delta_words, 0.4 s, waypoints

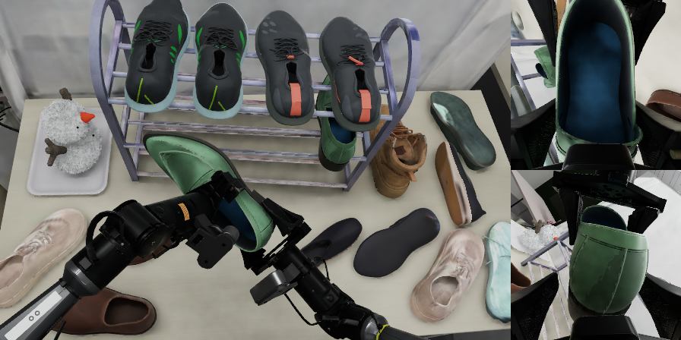R 63 759 262, -68 -15 72, 46 -85 26, 99. L 3 724 288, 54 69 48, -57 72 -40, 84. Camera 1046, 8 90 44, 100 -9 0

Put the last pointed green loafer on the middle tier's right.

R left 3 up 4 away 3 tipaway 1 tipleft 1 close 40 L down 1 tipaway 0 close 41
